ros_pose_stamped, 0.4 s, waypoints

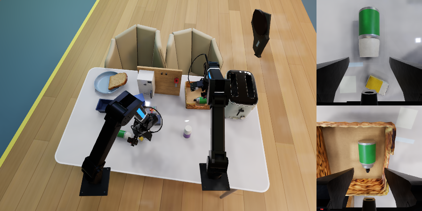R 507 -329 112, 0 3 -100, -100 9 0, 59. L 271 136 64, 16 47 -87, 95 -31 1, 71. Camera -191 -28 1101, 54 0 -84, -4 -100 -3
right_pose: {position: {x: 0.5072, y: -0.3287, z: 0.1125}, orientation: {x: -0.673, y: 0.740, z: 0.009, w: 0.009}}
right_gripper: {position: 0.0588}
left_pose: {position: {x: 0.2707, y: 0.1361, z: 0.0637}, orientation: {x: -0.780, y: -0.571, z: -0.211, w: 0.147}}
left_gripper: {position: 0.0713}

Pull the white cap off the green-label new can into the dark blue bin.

right_pose: {position: {x: 0.4656, y: -0.2731, z: 0.1266}, orientation: {x: -0.657, y: 0.738, z: 0.100, w: 0.120}}
right_gripper: {position: 0.0600}
left_pose: {position: {x: 0.2775, y: 0.1557, z: 0.0259}, orientation: {x: -0.779, y: -0.572, z: -0.211, w: 0.148}}
left_gripper: {position: 0.0721}
